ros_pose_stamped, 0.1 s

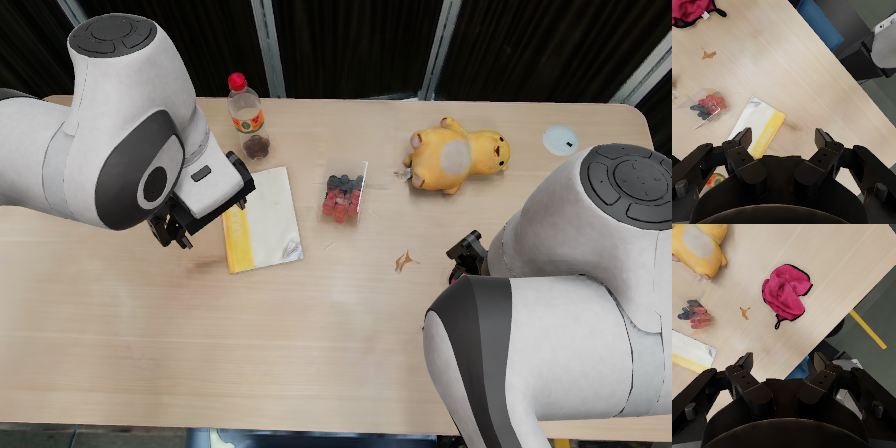R 334 -242 309, 0 1 -100, -74 -67 0, 85. L 437 130 280, -10 -1 -99, -71 70 6, 85. Camera 189 -66 904, 38 3 -93, 5 -100 -1
right_pose: {position: {x: 0.3345, y: -0.2417, z: 0.3091}, orientation: {x: -0.914, y: 0.407, z: 0.002, w: 0.003}}
right_gripper: {position: 0.0850}
left_pose: {position: {x: 0.4365, y: 0.1299, z: 0.2800}, orientation: {x: 0.386, y: -0.921, z: -0.014, w: 0.049}}
left_gripper: {position: 0.0849}

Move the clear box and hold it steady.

right_pose: {position: {x: 0.3334, y: -0.2428, z: 0.3100}, orientation: {x: -0.945, y: 0.328, z: 0.002, w: 0.003}}
left_pose: {position: {x: 0.4680, y: 0.0965, z: 0.2606}, orientation: {x: 0.307, y: -0.949, z: -0.020, w: 0.069}}
